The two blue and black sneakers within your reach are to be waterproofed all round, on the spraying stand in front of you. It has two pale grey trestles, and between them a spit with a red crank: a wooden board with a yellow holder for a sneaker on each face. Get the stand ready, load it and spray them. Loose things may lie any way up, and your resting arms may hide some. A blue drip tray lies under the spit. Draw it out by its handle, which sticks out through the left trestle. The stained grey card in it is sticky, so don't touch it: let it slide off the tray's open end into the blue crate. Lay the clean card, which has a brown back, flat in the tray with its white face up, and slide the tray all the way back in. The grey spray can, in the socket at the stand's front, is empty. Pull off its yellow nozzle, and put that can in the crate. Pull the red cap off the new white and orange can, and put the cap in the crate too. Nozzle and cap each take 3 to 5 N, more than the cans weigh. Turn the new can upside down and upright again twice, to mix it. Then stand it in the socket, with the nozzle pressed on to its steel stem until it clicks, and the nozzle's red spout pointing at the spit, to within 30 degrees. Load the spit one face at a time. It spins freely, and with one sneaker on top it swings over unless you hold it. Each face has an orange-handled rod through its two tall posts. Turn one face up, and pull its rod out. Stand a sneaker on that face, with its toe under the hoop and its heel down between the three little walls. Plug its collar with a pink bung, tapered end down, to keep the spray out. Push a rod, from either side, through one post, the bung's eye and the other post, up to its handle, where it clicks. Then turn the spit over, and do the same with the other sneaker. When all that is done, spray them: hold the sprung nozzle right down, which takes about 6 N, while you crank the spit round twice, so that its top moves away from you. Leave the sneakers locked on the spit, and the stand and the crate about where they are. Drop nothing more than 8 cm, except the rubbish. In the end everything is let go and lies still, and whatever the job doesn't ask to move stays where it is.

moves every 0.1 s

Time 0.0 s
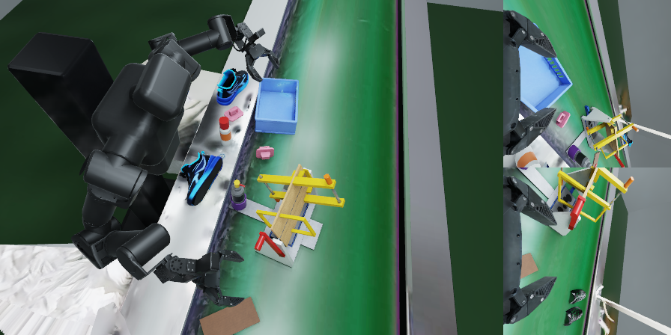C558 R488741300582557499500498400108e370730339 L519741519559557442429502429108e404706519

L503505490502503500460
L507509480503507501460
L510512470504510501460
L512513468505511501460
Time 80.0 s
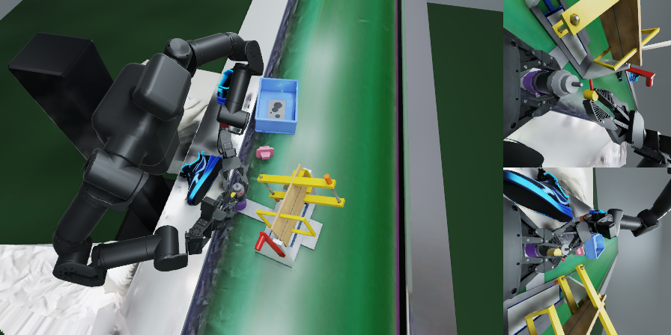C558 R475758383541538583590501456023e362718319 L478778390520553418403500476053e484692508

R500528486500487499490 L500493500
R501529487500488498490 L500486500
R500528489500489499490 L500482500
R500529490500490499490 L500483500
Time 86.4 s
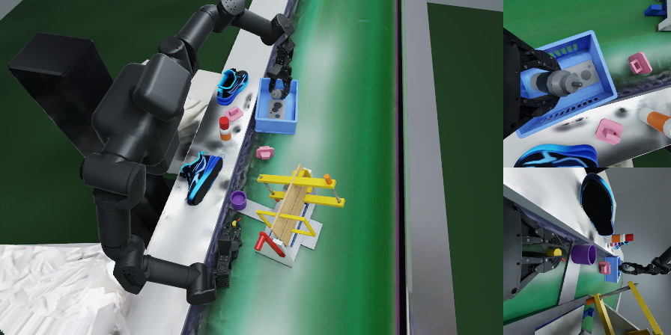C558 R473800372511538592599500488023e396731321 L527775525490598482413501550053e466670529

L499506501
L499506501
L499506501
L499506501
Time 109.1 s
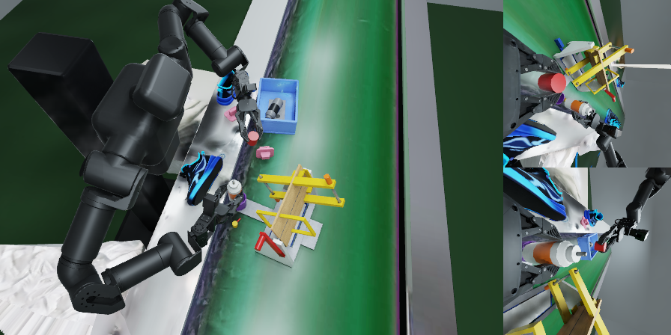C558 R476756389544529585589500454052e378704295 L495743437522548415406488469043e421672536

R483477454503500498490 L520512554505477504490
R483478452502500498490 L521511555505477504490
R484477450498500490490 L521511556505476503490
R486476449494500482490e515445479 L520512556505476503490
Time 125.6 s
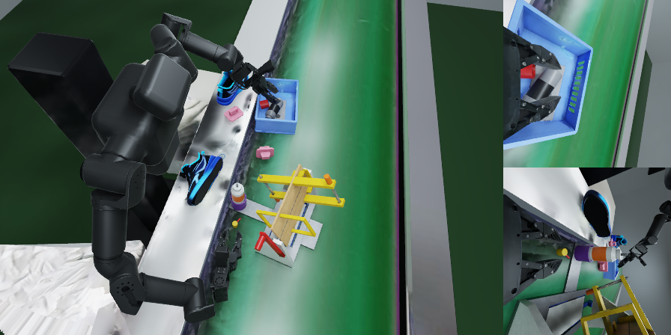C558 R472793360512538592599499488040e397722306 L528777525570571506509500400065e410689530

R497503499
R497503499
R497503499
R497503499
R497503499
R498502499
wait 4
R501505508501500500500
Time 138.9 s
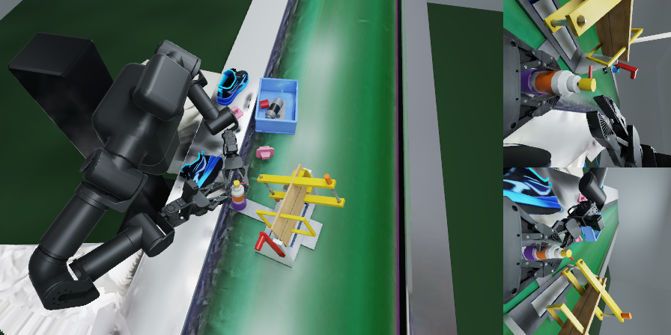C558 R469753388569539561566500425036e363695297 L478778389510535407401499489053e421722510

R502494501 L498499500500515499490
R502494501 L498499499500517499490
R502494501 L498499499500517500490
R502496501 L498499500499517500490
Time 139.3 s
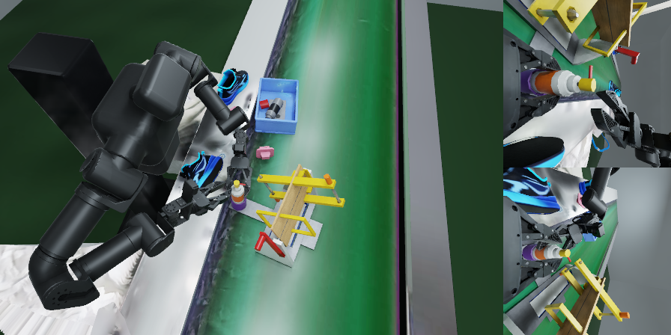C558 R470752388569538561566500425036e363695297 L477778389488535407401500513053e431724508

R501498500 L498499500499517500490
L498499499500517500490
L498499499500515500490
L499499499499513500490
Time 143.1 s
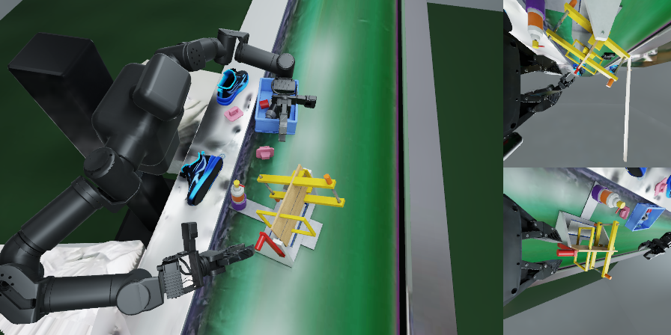C558 R490728323575551542564430469042e358675293 L520716419489500401500400500041e467698519

R514510509
R518514514501499499500
R520515515
R516514512500499501489
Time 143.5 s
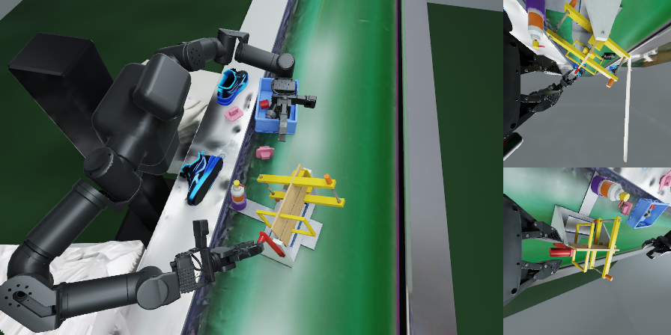C558 R497733328576549542563429469041e366674288 L520716419489500401500400500041e467698519

R513510511500499501489
R507506506500499500461
R502503503500499500466
R500501500500500500478
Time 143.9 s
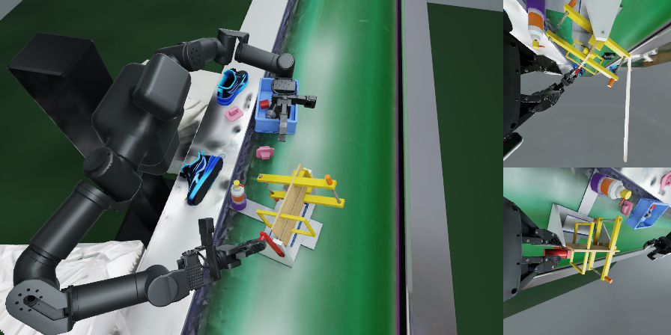C558 R500735329576550543564429469021e371674285 L520716419489500401500400500041e467698519

R500501500500500500480
R500501501500500500480
R500501501500500500480
R494506503
R487510506
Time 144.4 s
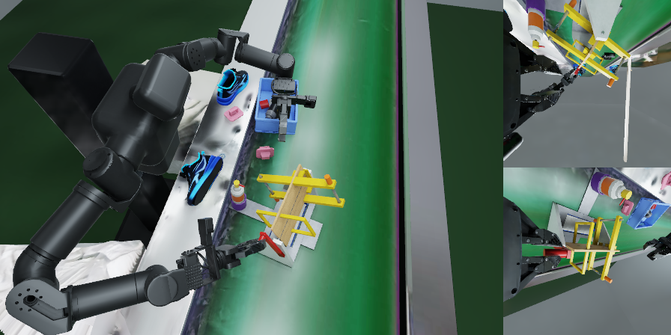C558 R499736330576549543563429470021e371674285 L520716419489500401500400500041e467698519

R480521510
R479527510
R481528509
R500500500500500500490
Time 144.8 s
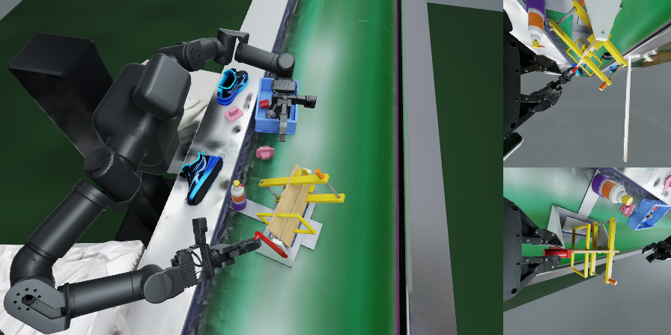C558 R494740332576548543563428470022e368674287 L520716419489500401500400500041e467698519

R500500500500500500490
R511486495498501493490
R500502502
R500501501
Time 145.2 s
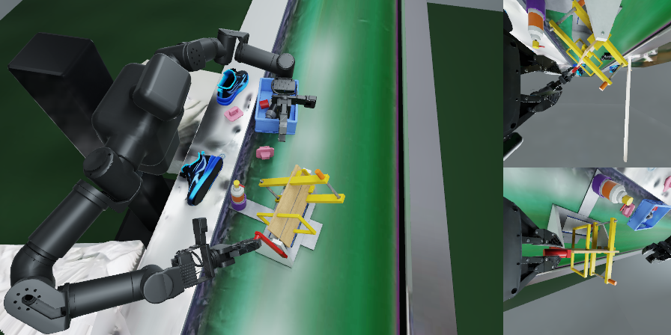C558 R496738331578546542560426470022e368675287 L520716419489500401500400500041e467698519

R496498499
R495498499
R498497499
R501499501
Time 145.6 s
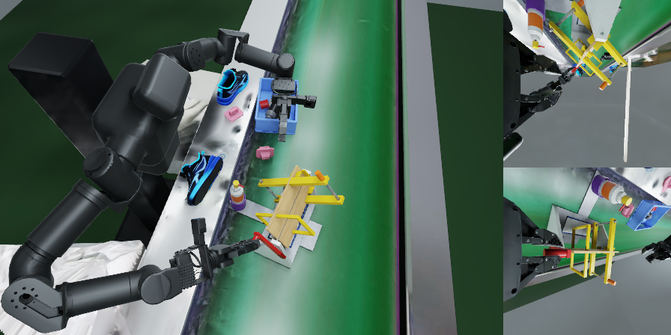C558 R495738331578547542560426470021e367675288 L520716419489500401500400500041e467698519

R502499502
R502499502
R501500503
R499501503
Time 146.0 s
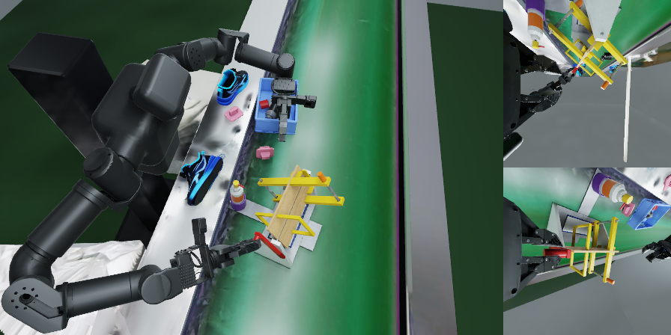C558 R496737330578546541560426470022e367675287 L520716419489500401500400500041e467698519

R499502503
R499502503
R496508506501499503490
R494514509501499507490
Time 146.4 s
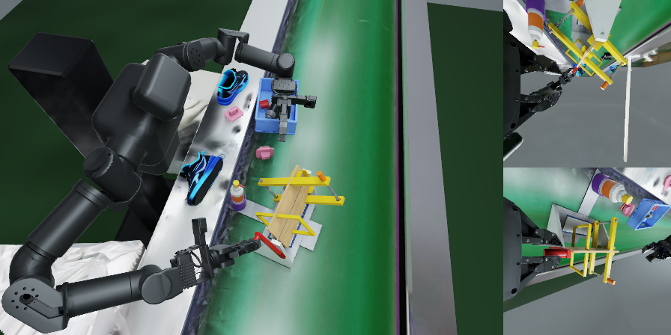C558 R495738331578547542561427470021e367675287 L520716419489500401500400500041e467698519

R488524511501499506490
R500500500500500500490
R500500500
R497501501
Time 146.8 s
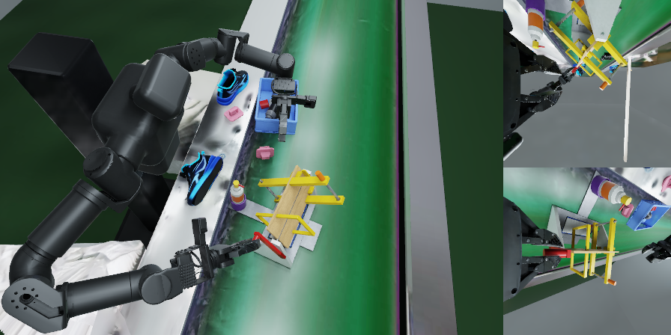C558 R495738331577548542561427469021e367675287 L520716419489500401500400500041e467698519

R498501501
hold
hold
hold
R497506503500500501490
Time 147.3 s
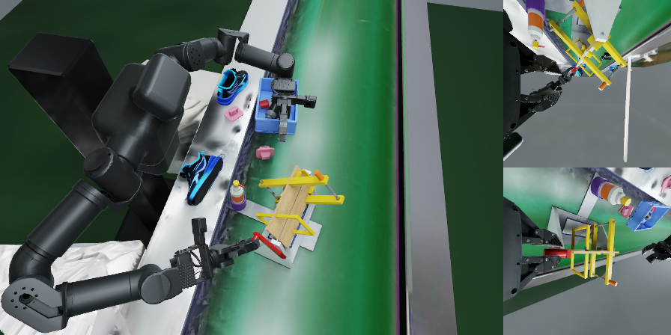C558 R495738331577548542562427469021e367675288 L520716419489500401500400500041e467698519

R495512505500499503490
R490522508500499503490
R487526508
R500500500
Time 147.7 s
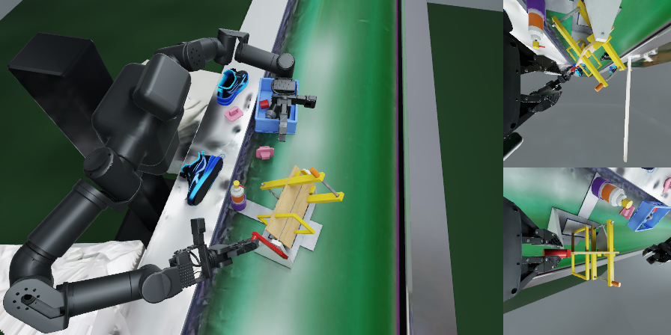C558 R494740331578547542561426470021e367675288 L520716419489500401500400500041e467698519

R500500500500500500490
R499506503
R496507503
R495499500
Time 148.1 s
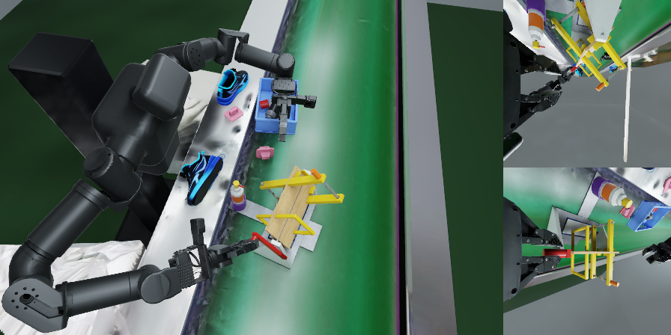C558 R494739331578547542560426470021e366675288 L520716419489500401500400500041e467698519

R497500501
R499501502
R500500502
R500500502
R500500502
R500501502
R499506506501499503490
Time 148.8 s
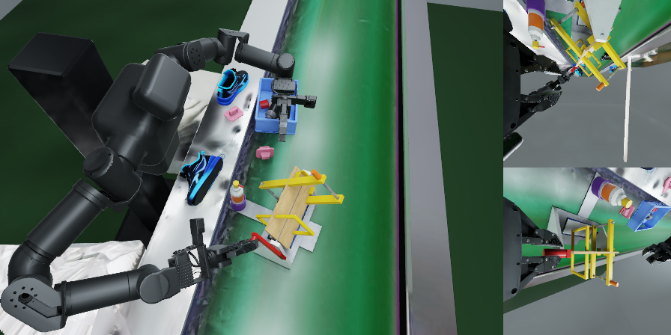C558 R493739331578547541561426469021e366675288 L520716419489500401500400500041e467698519

R497512509501499506490
R500500500500500500490
R500500500500500500490
R502500502
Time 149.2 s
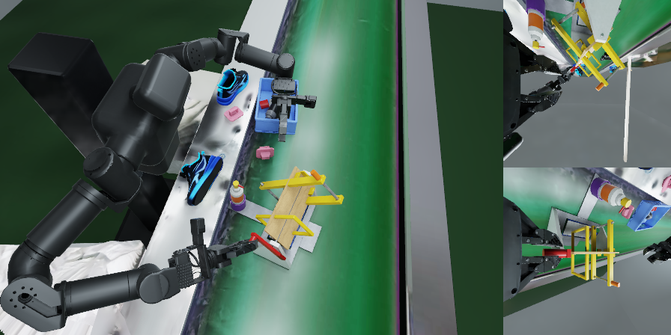C558 R493740331577548541562428468021e365675288 L520716419489500401500400500041e467698519

R501501502
R502502503
R500502503
R498501502
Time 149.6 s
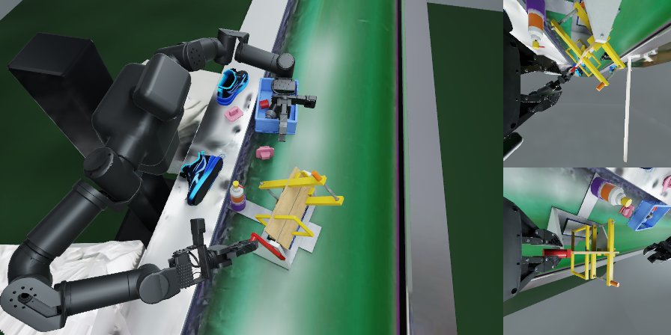C558 R493739331578548541561428468021e365675288 L520716419489500401500400500041e467698519

R498501502
R498501502
R499501502
R499500502
R499500502
R498506506500499502490
R497511510500498503490
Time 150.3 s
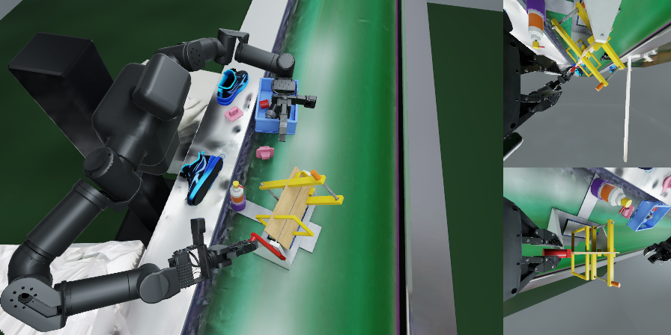C558 R493740331577549541562428468021e366675288 L520716419489500401500400500041e467698519

R492519511500498503490
R500500500500500500490
R500500500
R505493499499501497490
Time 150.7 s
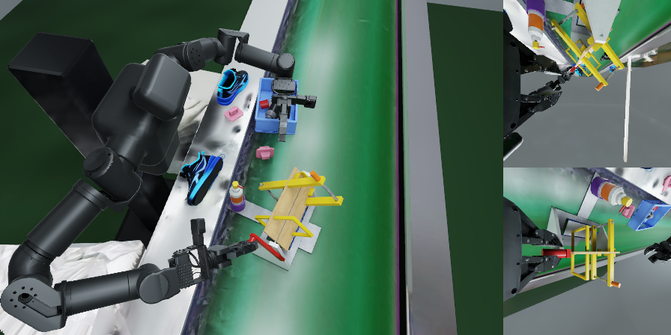C558 R493740330578548540561428468020e365676288 L520716419489500401500400500041e467698519

R500502503
R499502502
R498501502
R497500501
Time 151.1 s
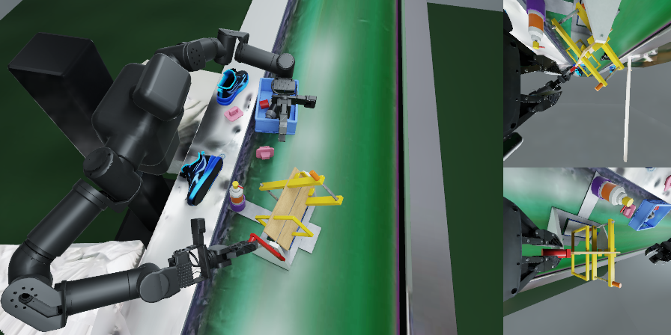C558 R493741330578548540561428468020e365676288 L520716419489500401500400500041e467698519

R497500501
R498500502
hold
hold
R499500502500499500523
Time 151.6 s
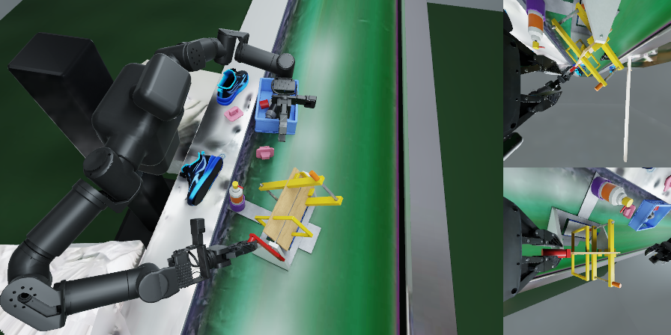C558 R493740331578548540561428468021e365676289 L520716419489500401500400500041e467698519

R499500502500499500523
R499500501500499500520
R500501500500500500509
hold
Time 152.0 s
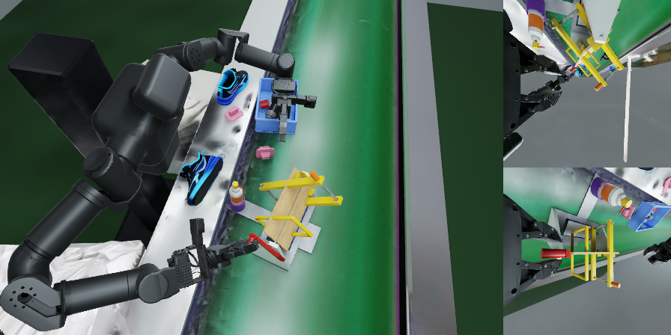C558 R493740331578548541561428468041e364676289 L520716419489500401500400500041e467698519

hold
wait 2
R493497497499499498500
R487492494499499496500
R490495492495498487500
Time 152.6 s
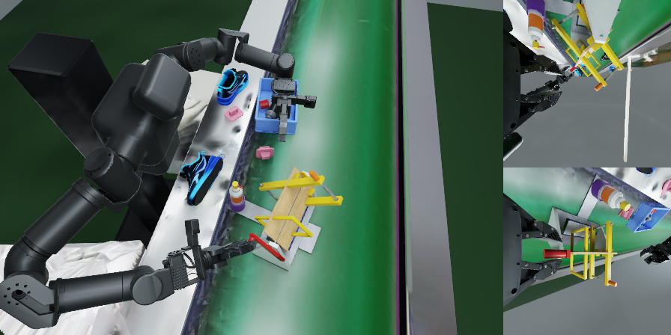C558 R490738330580544541557423472042e361677291 L520716419489500401500400500041e467698519

R495498494491496478500
R494503496490495474500
R495502497489494472500
R495503498490494475500
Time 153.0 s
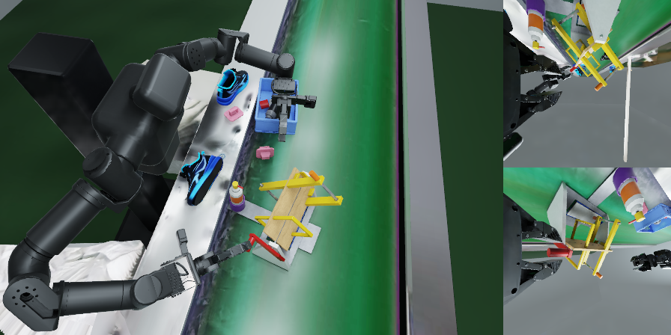C558 R488737329588520542527405487042e362679291 L520716419489500401500400500041e467698519

R497502499491495477500
R498502499493496483500
R499502499495497488500
R501501498498499494500
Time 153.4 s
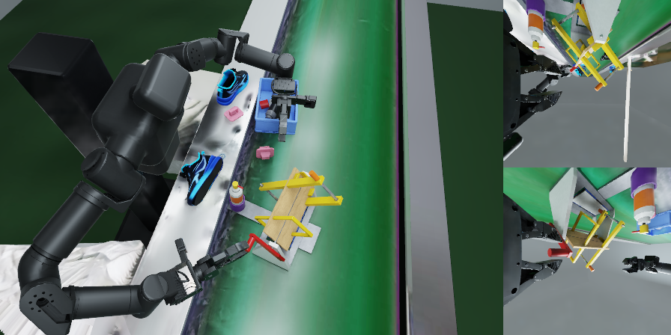C558 R487737328588500547501400499042e367683290 L520716419489500401500400500041e467698519

R501502499
hold
hold
hold
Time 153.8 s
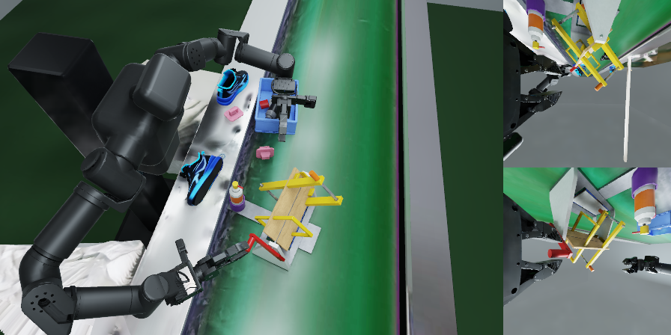C558 R487737328588500547500400499042e367684289 L520716419489500401500400500041e467698519

R505500502499500499488
R509500504499501499488
R510499505499501500491
R510498506
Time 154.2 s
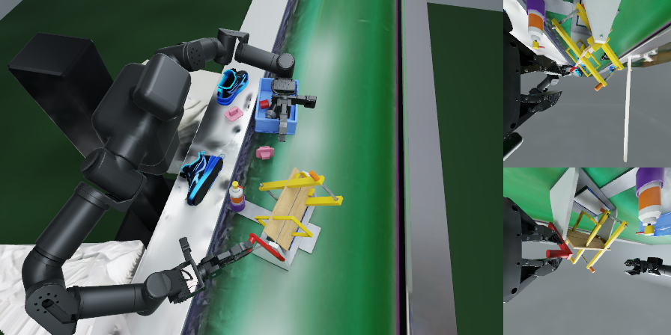C558 R490738329589500546500400501032e369685289 L520716419489500401500400500041e467698519

R507498504500500499469
R503499503500500499469
R500500501500500500478
R499500501500499501481
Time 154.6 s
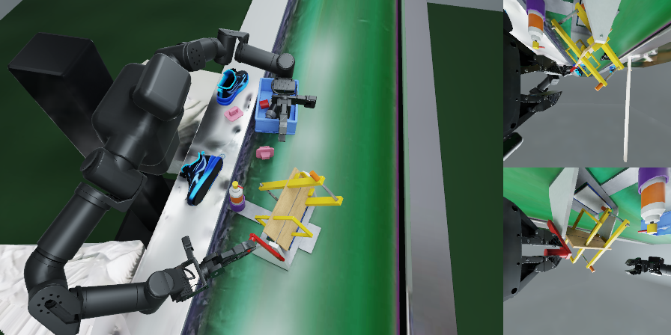C558 R492737330589500545499400500020e370686289 L520716419489500401500400500041e467698519

R499500501500499500481
R499500501500500500481
R497503502
R495506504
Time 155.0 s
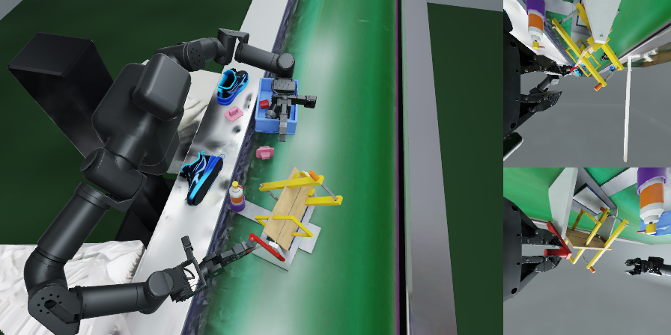C558 R491738330589500545500400500020e369686289 L520716419489500401500400500041e467698519

R491513505
R489518506
R490520506
R493518504
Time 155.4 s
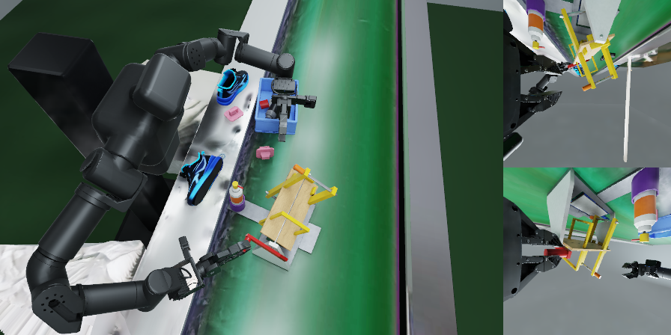C558 R488744332589500545500400500020e369689290 L520716419489500401500400500041e467698519

R495515503
R497513502
R498511502
R499509501
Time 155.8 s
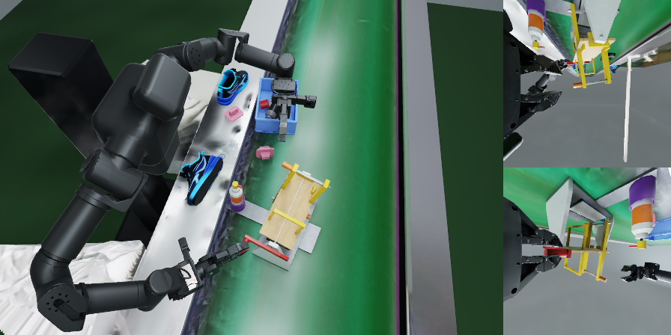C558 R487749332589500545500400500020e369692292 L520716419489500401500400500041e467698519

R499507501
R500506501
R500506501
R500507501
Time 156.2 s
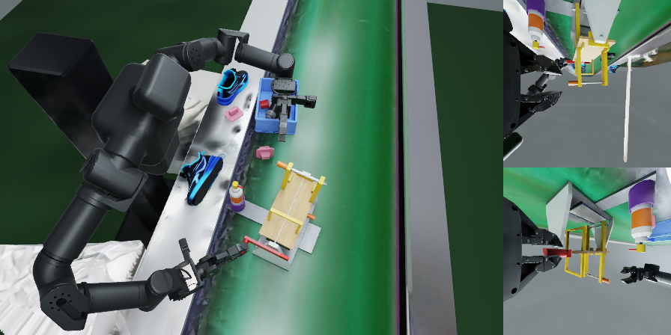C558 R486752333589500545500400500020e369694293 L520716419489500401500400500041e467698519

R500505501
hold
hold
hold
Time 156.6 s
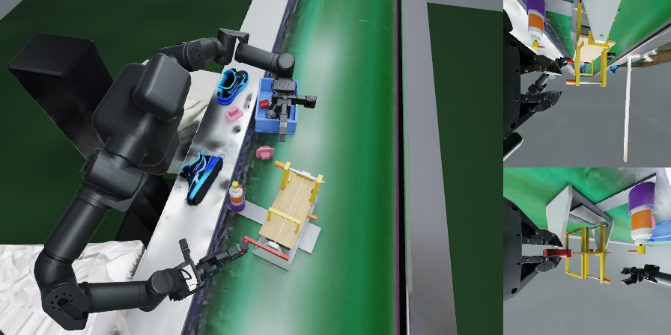C558 R486753333589500545500400500020e369695293 L520716419489500401500400500041e467698519

hold
R503499502500499500490
R505499503
R507498505500498499490
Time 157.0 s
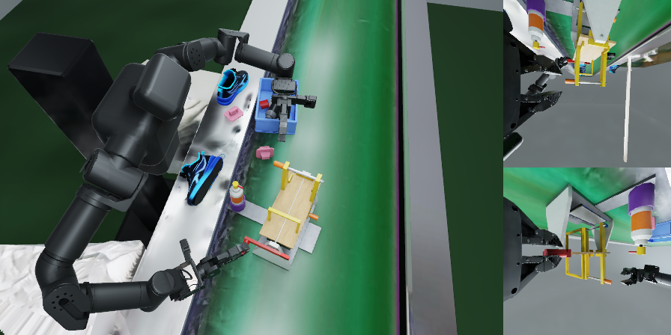C558 R487753333589500546500400500020e370696293 L520716419489500401500400500041e467698519

R508497506500497499490
R506496505
R506496506
R506498506
